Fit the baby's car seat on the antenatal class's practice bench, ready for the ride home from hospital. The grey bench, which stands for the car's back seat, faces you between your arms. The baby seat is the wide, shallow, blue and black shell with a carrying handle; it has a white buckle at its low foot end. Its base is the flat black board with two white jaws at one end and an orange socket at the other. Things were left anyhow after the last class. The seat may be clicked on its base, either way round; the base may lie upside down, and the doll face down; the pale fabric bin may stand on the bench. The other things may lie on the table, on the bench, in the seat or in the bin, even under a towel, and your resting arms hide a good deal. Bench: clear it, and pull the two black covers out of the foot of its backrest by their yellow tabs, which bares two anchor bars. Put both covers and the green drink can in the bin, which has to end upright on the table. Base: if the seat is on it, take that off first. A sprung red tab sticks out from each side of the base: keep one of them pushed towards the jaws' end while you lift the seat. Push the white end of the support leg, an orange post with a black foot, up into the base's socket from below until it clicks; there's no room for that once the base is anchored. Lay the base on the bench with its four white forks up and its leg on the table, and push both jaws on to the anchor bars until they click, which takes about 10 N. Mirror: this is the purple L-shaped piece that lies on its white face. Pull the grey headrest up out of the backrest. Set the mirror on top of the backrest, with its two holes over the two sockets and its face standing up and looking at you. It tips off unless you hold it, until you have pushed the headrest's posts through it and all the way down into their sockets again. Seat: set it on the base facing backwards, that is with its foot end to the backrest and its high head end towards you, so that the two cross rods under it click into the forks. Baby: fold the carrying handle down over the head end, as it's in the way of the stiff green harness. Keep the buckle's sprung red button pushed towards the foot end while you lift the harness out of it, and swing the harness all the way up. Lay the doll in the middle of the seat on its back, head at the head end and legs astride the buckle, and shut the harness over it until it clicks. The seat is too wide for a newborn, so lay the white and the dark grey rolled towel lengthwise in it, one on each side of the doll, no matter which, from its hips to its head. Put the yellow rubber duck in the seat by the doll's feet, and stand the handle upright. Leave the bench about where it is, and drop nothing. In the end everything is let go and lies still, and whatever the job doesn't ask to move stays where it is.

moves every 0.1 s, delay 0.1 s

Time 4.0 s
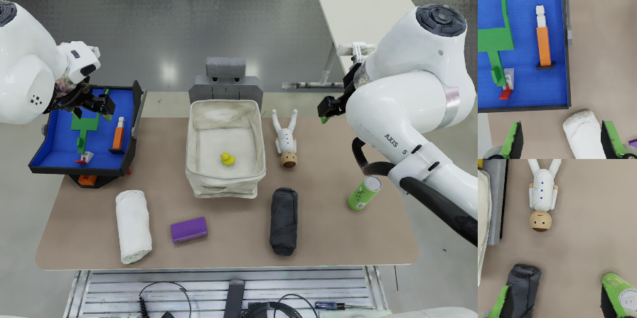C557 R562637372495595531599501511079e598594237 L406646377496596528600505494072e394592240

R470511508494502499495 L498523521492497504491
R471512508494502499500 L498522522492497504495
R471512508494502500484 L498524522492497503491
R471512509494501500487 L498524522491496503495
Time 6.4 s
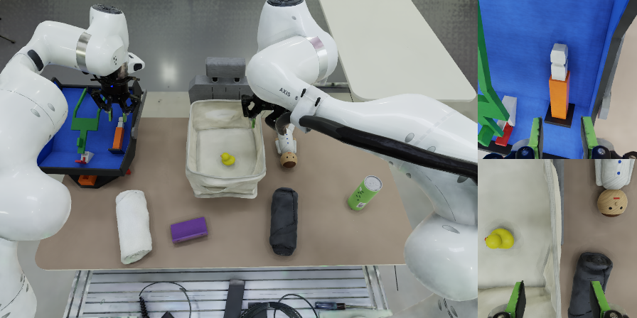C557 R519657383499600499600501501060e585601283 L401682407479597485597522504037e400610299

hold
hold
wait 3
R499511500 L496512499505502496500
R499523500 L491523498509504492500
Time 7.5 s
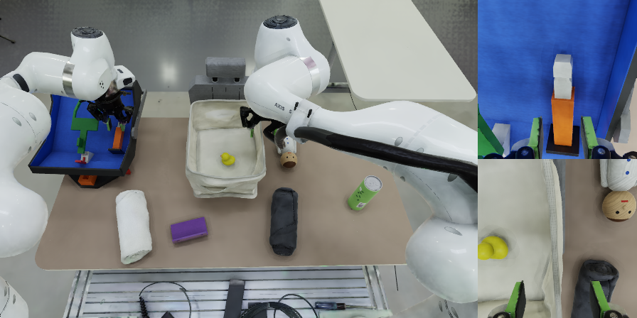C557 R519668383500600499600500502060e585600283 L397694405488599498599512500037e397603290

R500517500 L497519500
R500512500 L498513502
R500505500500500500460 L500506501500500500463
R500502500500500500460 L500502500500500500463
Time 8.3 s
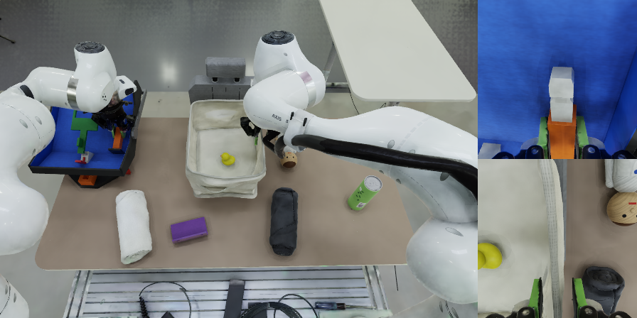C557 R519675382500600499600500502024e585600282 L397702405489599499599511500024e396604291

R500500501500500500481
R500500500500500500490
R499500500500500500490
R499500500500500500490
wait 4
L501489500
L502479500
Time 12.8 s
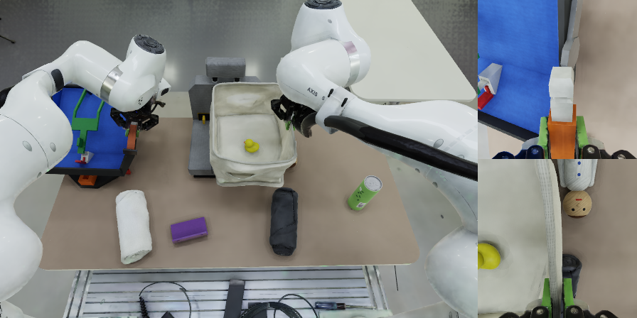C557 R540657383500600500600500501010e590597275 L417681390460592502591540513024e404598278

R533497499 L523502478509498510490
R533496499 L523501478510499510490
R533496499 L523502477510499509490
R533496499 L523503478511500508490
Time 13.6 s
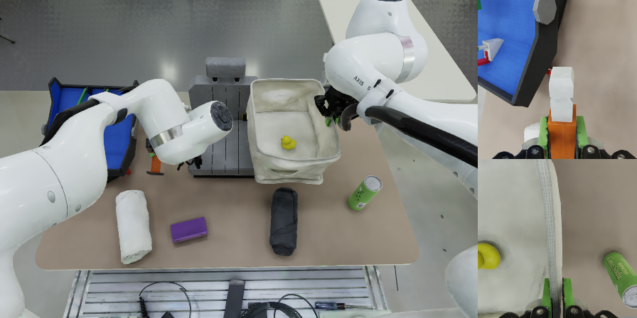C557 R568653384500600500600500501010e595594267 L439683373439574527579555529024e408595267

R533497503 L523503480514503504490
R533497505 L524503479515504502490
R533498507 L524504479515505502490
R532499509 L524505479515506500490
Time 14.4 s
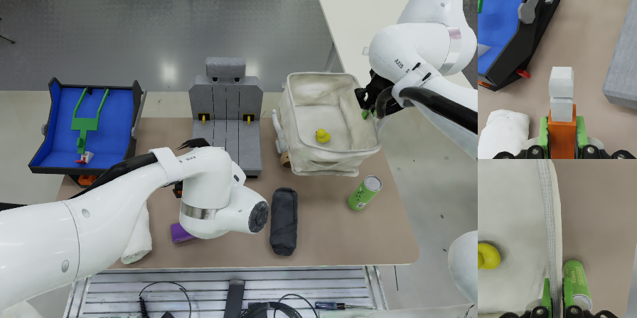C557 R595652390499600500600501501010e599595271 L461687357443554562582543538023e410594258

R530501517 L524506480514509495490
R531502518 L524507481514510494490
R531502518 L524508481514510493490
R530502518 L524509480512511492490
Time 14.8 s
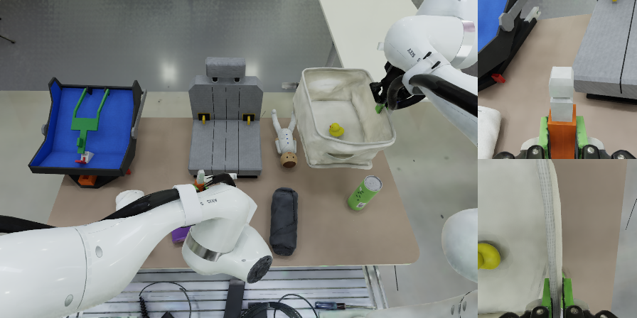C557 R608653397499600500600501501010e601597278 L472690349456543579589529534023e410594255

R529501517 L525510480511512491490
R529504517 L525511481510512490490
R530507517 L524511481510513490490
R527514516 L524514482509513490490
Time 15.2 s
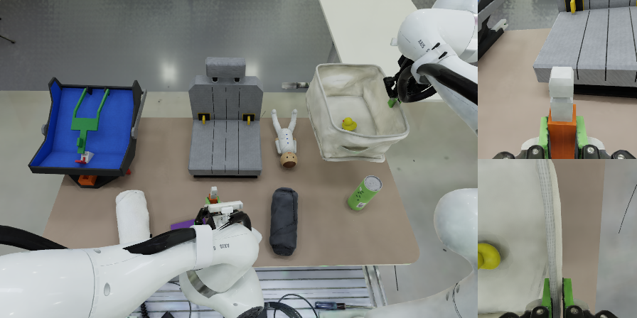C557 R620654404500600500600500502010e604601286 L483694341475535590597513522023e411594253

R524518514 L523517482508513489490
R518525510 L514525490504508493490
R514529508 L506530497502504497490
R508533504 L501525502
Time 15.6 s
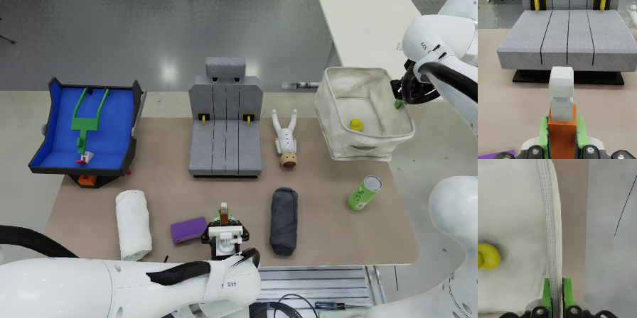C557 R629663409500600499600500502010e607604292 L490703335493529596600500508023e415595255

R506534502 L502517501
R504535501 L502503500
R504535501
R502534501
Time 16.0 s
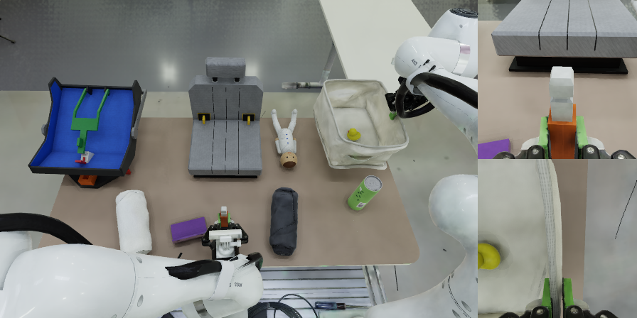C557 R632677410500600499600500502010e607604293 L491709335493528596600500508023e420597260

R502531501
R501521500
R501516501
R500514501
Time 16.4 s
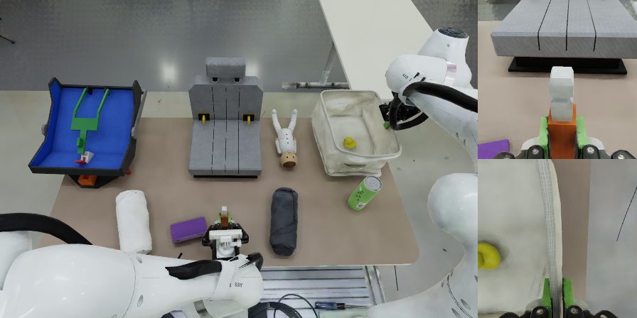C557 R632688410500600499600500501010e607605294 L491709335493528596600499507023e420597260

R500516501
R500514501
R500510501
R500506501
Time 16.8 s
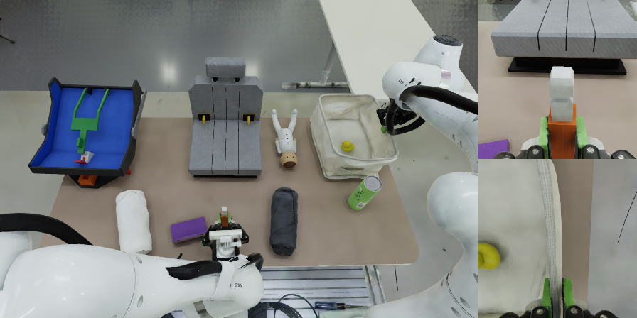C557 R632693410500600499600500501010e608605294 L491709335493528596600499507023e420597260

R500507501
R500508501
R500509500
R500508501
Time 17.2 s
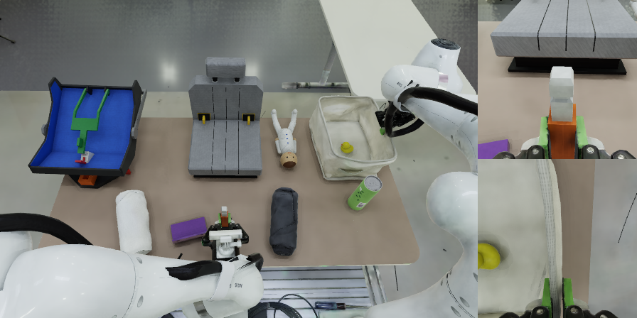C557 R632696410500600499600500501010e608606295 L491709335493528596600499507023e420597260

R499505501
R499502501
hold
hold
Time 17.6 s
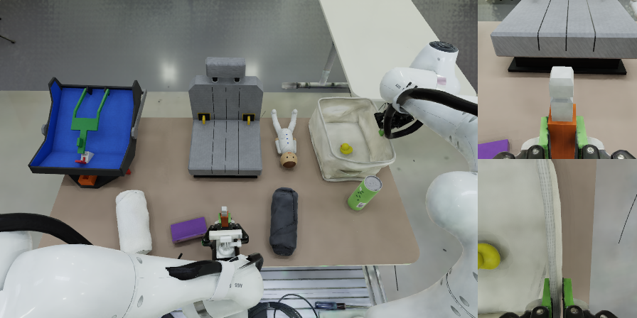C557 R632697410500600499600500501010e608606295 L491709335493528596600499507023e420597260

hold
R500500501500500500538 L500500499500500500517
R500500501500500500538 L500500499500500500517
R500500500500500500537 L500500499500499500517
R500501499499500500528 L500500500500499500510
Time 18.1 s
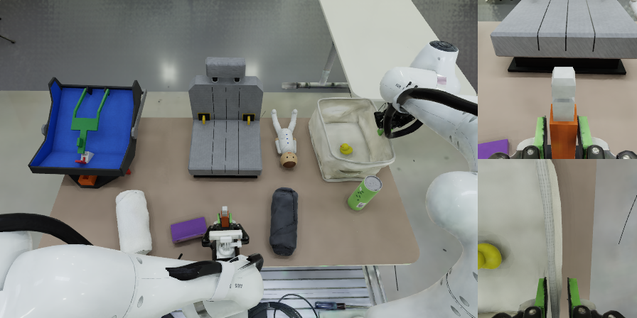C557 R632697410500600500600500501025e608606295 L491709335493528596600499507034e420597260

R500486499499500500519 L500498490
R501470500500500500510 L501495481
R501459500 L500492474
R500476498 L499493484
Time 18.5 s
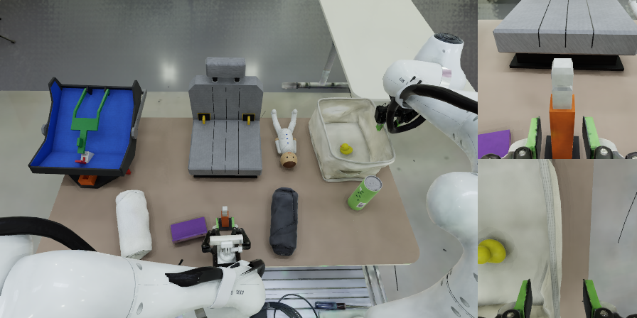C557 R632689411500600500600500502049e607605294 L492708330493528596600499508040e419596258

R489485500501500500492 L498494482
R479484501503500500492 L499492475
R482483500503500500494 L500492477
R481488497504500500500 L493487479497496503500
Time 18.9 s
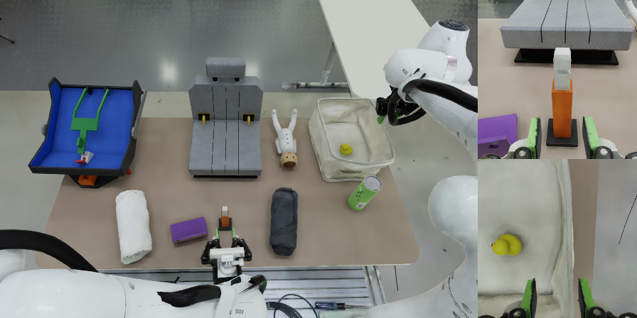C557 R627680411499600502600501502040e606604291 L492705321493528596600499507040e417595254

R477497499505501500500 L487486481493492506500
R466494500506500499500 L484477476491489506500
R465491497506500499500 L479475476491488507500
R483495497504501499500 L482487488493492505500
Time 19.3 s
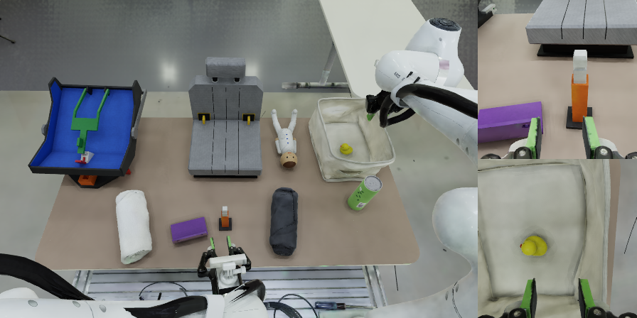C557 R615677411499600509600501502040e603600285 L487698312480535591598507519040e411594246

R483499498504501500500 L483488493492493504500
R476497499504500500500 L476486491490491505500
R464495498506500499500 L469479491488488506495
R464496496506501499500 L470478493488489505495
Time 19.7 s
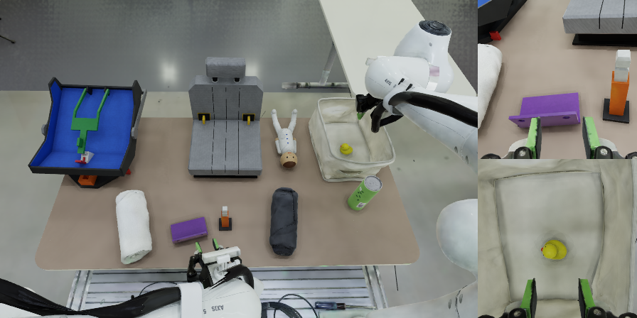C557 R606675410499599516600501502040e601598280 L478692308465545582594518530040e404593241

R469498497506501499500 L467485498487489505495
R469499498506500500500 L468486501486490504500
R468499498506500499500 L468485503486491503500
R468500497506501499500 L468486504487491502500
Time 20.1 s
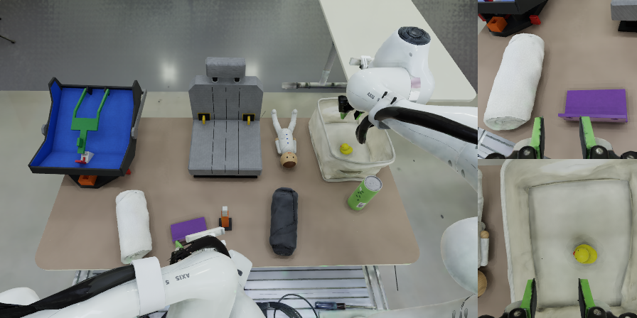C557 R591674409499597524600501502040e599596274 L464685307450556566587530540034e394593235

R468502497506501499500 L467488508487491501500
R468502498506500499500 L468491509486492501500
R468503498506500499500 L468491511486492500500
R468502499506501500500 L469491511486492499500
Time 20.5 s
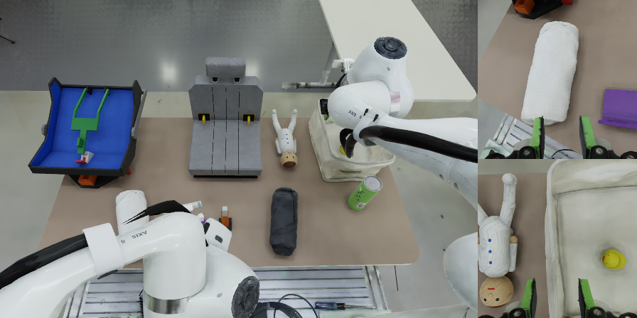C557 R577674408499595532600500502040e597595270 L450681310442566548581540544034e388594232

R469503499507501500500 L470491512486493498495
R469504499507500499500 L470492513486493498495
R467506499506500499500 L469493514486493497495
R468506500506501499500 L471494514486493496500
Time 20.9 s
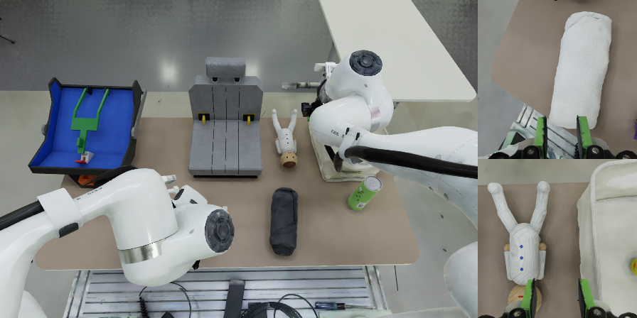C557 R563675407499591540600500502040e595595269 L437677315439575527577547544029e384594231

R469506502506501499500 L471494516487494495500
R469507502506500499500 L471493516487494495500
R468507502506500500500 L472494517488494494500
R469507503507501500500 L473495518488494493500
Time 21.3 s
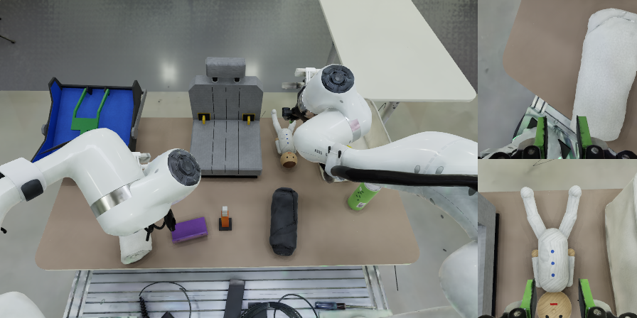C557 R549677407499588548600500501040e593595270 L424675321443582506576549543029e383594232

R468509504506501500500 L474497518488495492500
R468510505506500499500 L473496518488494492500
R469509507506500499500 L474496520489494491495
R469509507507501499500 L475496521490495491495
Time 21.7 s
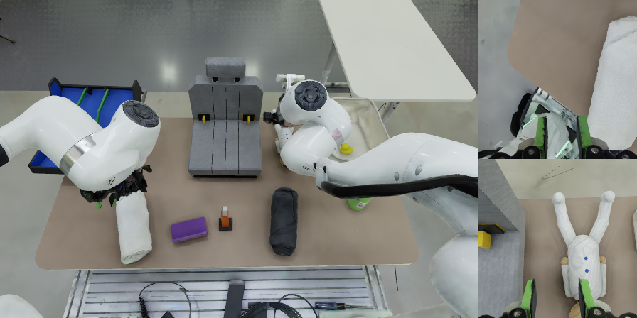C557 R536681408499584555600500501040e590597274 L412674328453587488577548542028e384593236

R468510507507501500500 L475497521491495490495
R469510508507500500500 L474497521491495489500
R470510510506500500500 L475497522492495488500
R470511511506500499500 L475498523492496489500
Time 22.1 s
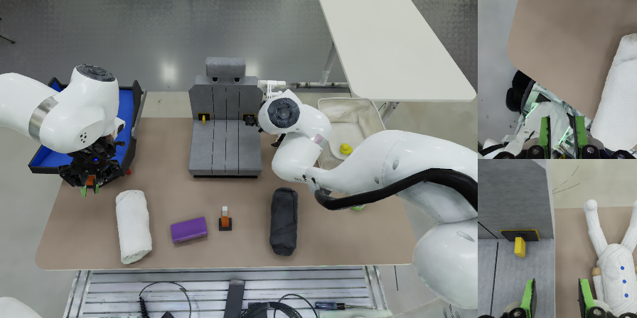C557 R522685410499578562600500501040e587599281 L400673336468591473581541542023e386592244

R473514514506500499500 L476498523493496489500
R479516517505501500500 L477498523494495488500
R491518520503501500500 L478498522495496488500
R497516519 L482498518496497490500
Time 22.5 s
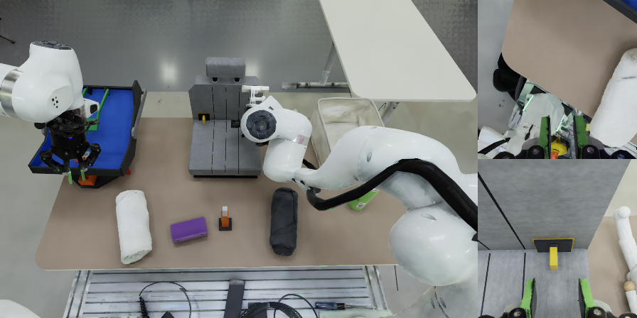C557 R512692415500574567600500501040e582604289 L390672345485592464584531545023e388592254

R501514516 L487498515497497492500
R500506509 L494498509499498495500
R499503504 L494499507499499495495
R499501502 L495499507499499495495
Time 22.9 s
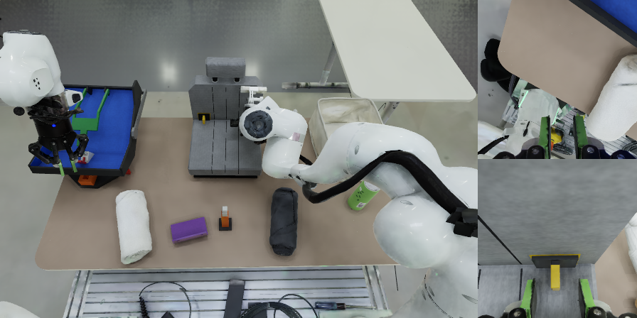C557 R512697420500574567600500500040e580608294 L384672350495592460585525547022e390593261

R500503503 L492499509499498495500
R500503504 L493499508500499497500
R499502503 L497499505500500497500
R500502502 L497499505500499497500
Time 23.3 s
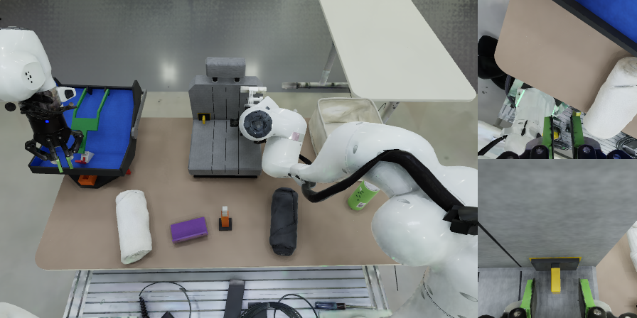C557 R512698421500574567600500500040e580608295 L381672353501591459585521548018e390594264

R500502502 L495500506499499496500
R500502503 L495499506499499497500
R499501502 L498499504
L500499502
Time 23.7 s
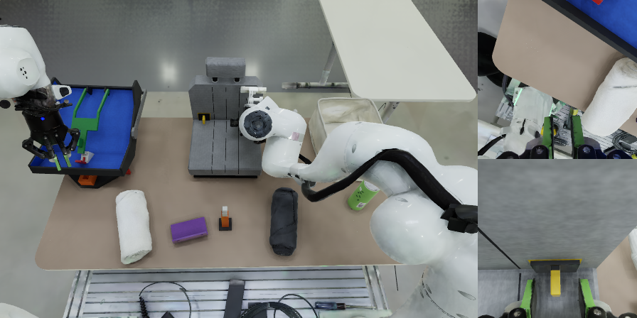C557 R512698422500574567600500500040e580609296 L379672355504591458585518549018e391594267

hold
hold
hold
R500500500500500500460 L490499510500498493500
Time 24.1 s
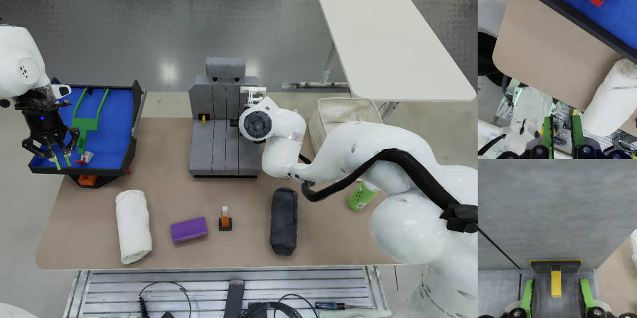C557 R512698422500574568600500500040e580609296 L379672355505591458585518550018e391595269

R500500500500500500460 L480499521500496488500
R500500500500500500462 L470501528500495486500
R500500500500500500472 L476502528500496487500
R500500500500500500482 L480500527501496487500
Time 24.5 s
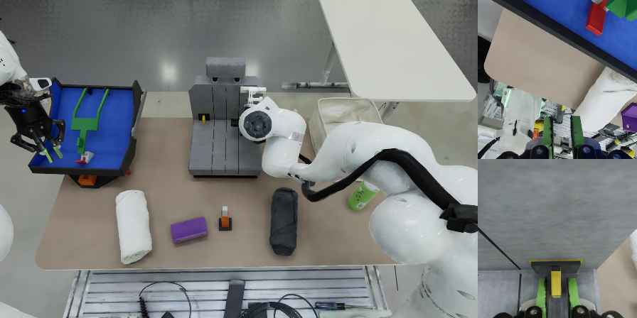C557 R512698422500574568600500500014e580609296 L371673362521589460584504554018e391598279

R500500500500500500491 L477499527502495487500
R500500500500500500492 L476500527503495487500
R500500500500500500492 L478501528503495487500
R500500500500500500492 L478502529504495487495
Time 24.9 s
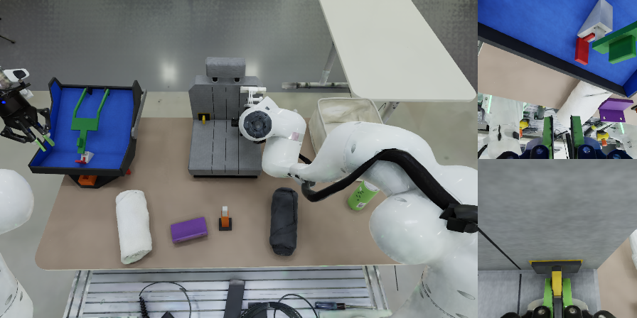C557 R512698422500574568600500500008e580609296 L362673373540585466579487560018e386606293

L477502529505495488495
L478502529506495488483
L479502529507495489487
L479503530508494489489
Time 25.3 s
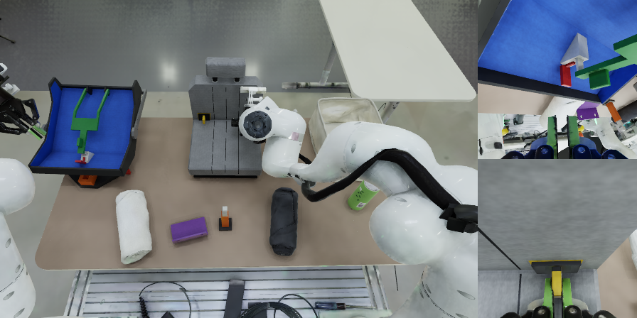C557 R512698422500574568600500500008e580609296 L352675384557579477570468564006e376617304

L479504530508494489500
L480504530508494490500
L480505530509494491500
L482505530510493491500
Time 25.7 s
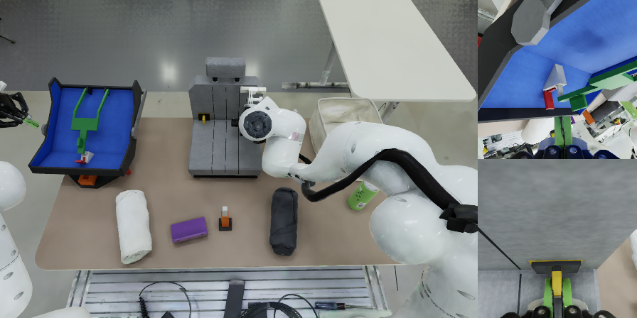C557 R512698422500574568600500500008e580609296 L343677396570571492558450565000e363629309

L482505531510493492500
L482507532511493492500
L482508533511493493500
L484508532511492493500
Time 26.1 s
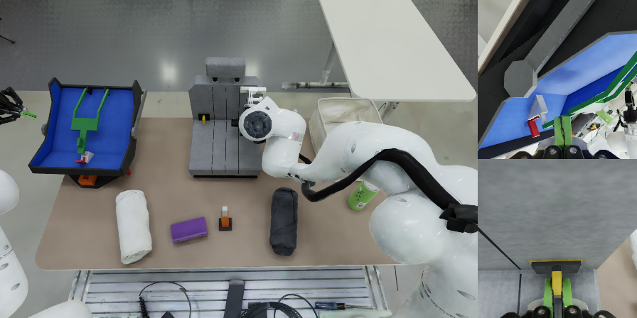C557 R512698422500574568600500500008e580609296 L335680408578562510545434561000e353639310

L485508532512492494500
L486510533513492495500
L487511533513492496500
L489512532513492496500
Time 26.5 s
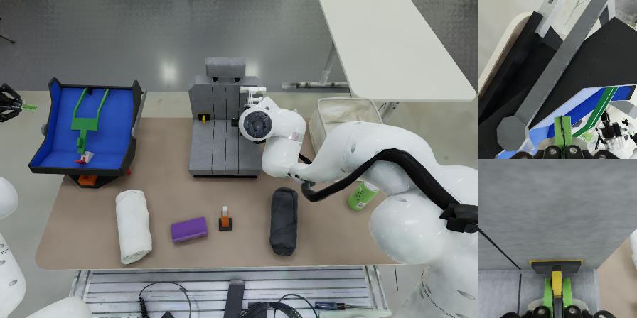C557 R512698422500574568600500500008e580609296 L328684421580553530533421552000e348647310

L490513532513491496500
L493515532513491497500
L496517533513491498500
L499510519508494499500
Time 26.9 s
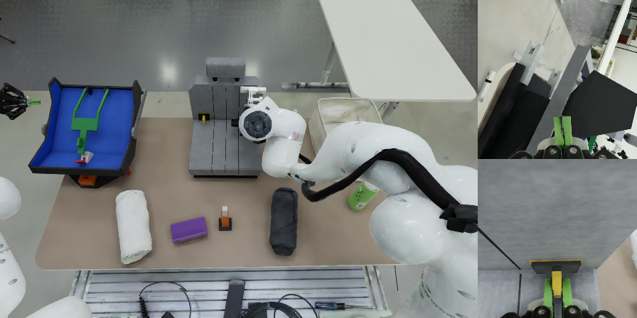C557 R512698422500574568600500500008e580609296 L324689435577542548523411539000e348650311

L501510516507494500500
L500508515508494500500
L502513519508493500500
L503510511505497500500
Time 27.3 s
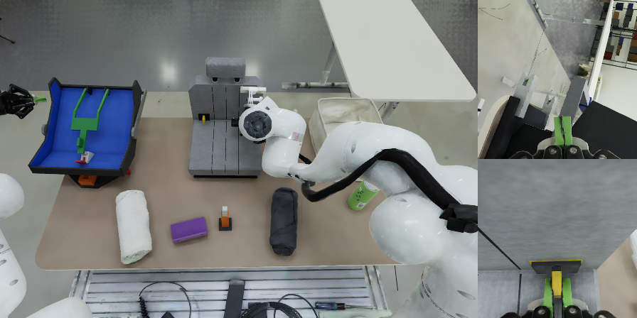C557 R512698422500574568600500500008e580609296 L324694442572535559520407531000e350648312

L501505508504497500500
L501504506504497500500
L503508508504496500500
L504506507504497501500
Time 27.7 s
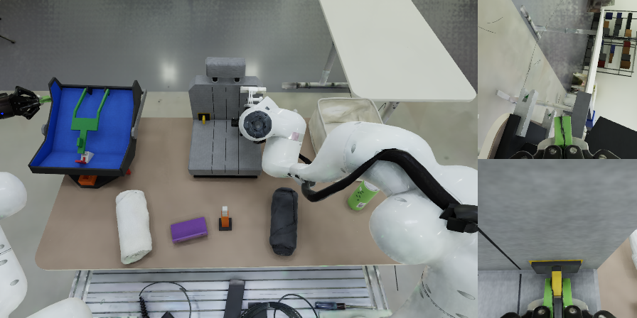C557 R512698422500574568600500500008e580609296 L325697446570532564519405526000e351648313

L502502506503498501500
L501504505503498500500
L501505506503497500500
L502506506503497500500
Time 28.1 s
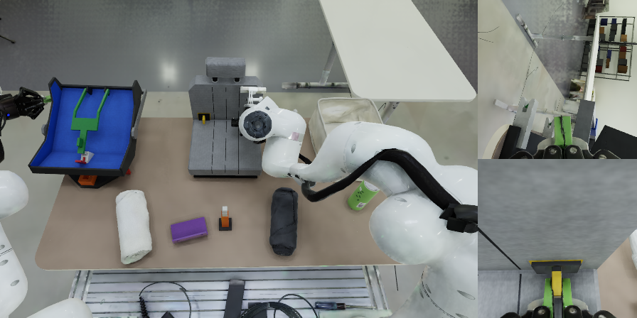C557 R512698422500574568600500500008e580609296 L326699448567529568519404522000e353647313

L501503503
hold
hold
hold
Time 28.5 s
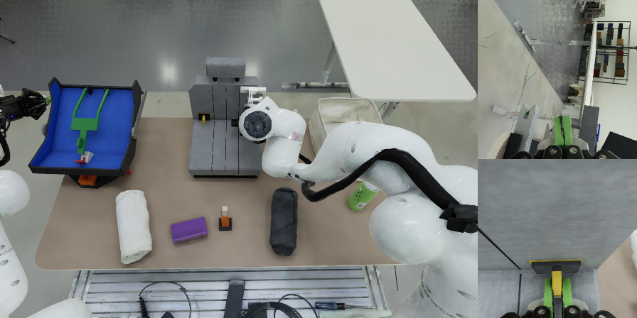C557 R512698422500574568600500500008e580609295 L327700450566528570519404521000e353647314

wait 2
R500500490 L508503508
R499499481 L516506516
R500495471 L521509522
R501491470 L518509522
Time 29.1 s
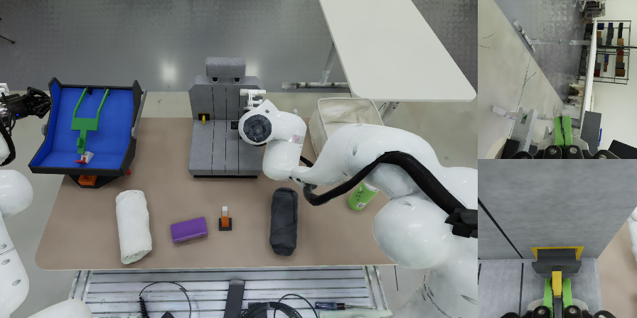C557 R512698418500574568600500500009e580607293 L331701453566528570519404521000e355648315

R507482473 L510499514
R514477476 L506492508501500501500
R514481482 L503490504
R518481483 L503487501501501502500
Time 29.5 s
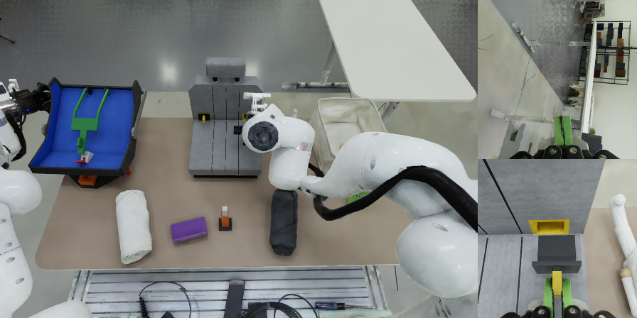C557 R515691408500573568600500500008e584601282 L336701459566528570520404520000e356651317

R523479482 L502482499501502503500
R529473481 L501467496503504506500
R529474481 L501459494504506507500
R525482486 L500462491503506508500
